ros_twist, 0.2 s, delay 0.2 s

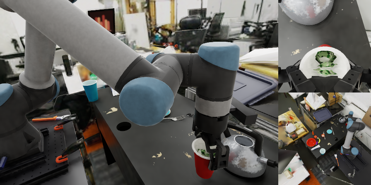R 500 -440 100, 0 0 -100, -42 -91 0, 71. Camera 206 -642 462, 42 80 -43, 87 -49 -9

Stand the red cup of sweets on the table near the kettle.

twist: {linear: {x: -0.001, y: 0.002, z: -0.031}, angular: {x: 0.00, y: 0.00, z: 0.00}}
gripper: {position: 0.071}
